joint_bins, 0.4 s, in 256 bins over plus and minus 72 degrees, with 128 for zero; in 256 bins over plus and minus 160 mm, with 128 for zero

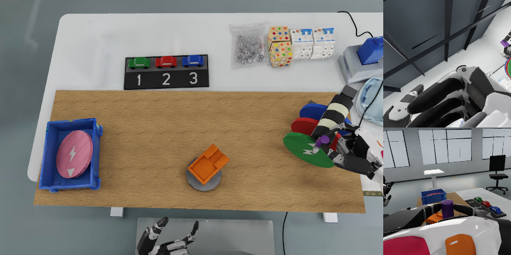R joints 0 -44 65 92 -44 9 5, 395 -206 247, 17 99 -1, 98 -17 -8, 17, tips -24 124 188, -26 164 194, -32 130 140, -50 131 138, -69 135 136. L joints 1 34 -18 -91 -57 -34 34, 208 74 216, 80 -32 51, 3 -82 -57, 66, tips 26 107 192, 27 186 198, 33 132 139, 50 134 137, 68 137 135. Camera 174 23 875, 34 7 -94, 9 -100 -4

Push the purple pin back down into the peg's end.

128 129 127 126 127 128 129 97 128 124 129 127 132 129 128 128 128 128 128 128 128 128 128 128 128 128 128 128 128 128 176 128 128 128 128 128 128 128 128 128 128 128 128 128 128 128
